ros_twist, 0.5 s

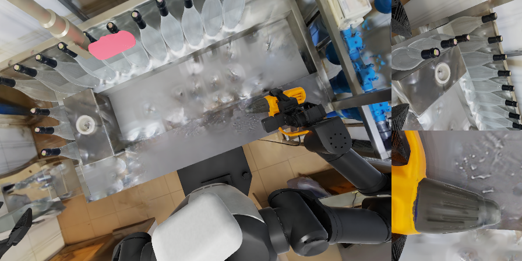R 318 -402 83, 34 3 -94, 94 7 34, 92. L 275 557 406, 72 -39 -58, -49 -87 -2, 92. Camera 287 -98 921, 4 8 -100, -33 -94 -9

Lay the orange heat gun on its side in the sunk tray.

right_twist: {linear: {x: 0.005, y: 0.001, z: -0.006}, angular: {x: 0.00, y: 0.00, z: 0.00}}
right_gripper: {position: 0.092}
left_twist: {linear: {x: 0.000, y: 0.000, z: 0.000}, angular: {x: 0.00, y: 0.00, z: 0.00}}
left_gripper: {position: 0.092}
